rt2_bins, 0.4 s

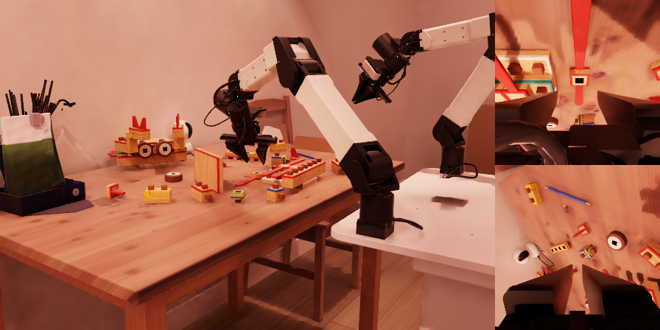R 307 -323 216, 70 9 -71, -69 35 -63, 11. L 465 24 59, 4 -51 -86, 100 8 0, 53. Camera -296 1139 334, 56 -80 -21, -82 -58 0

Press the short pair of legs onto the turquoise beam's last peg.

0 128 128 128 128 128 128 228 128 128 128 128 128 128 99
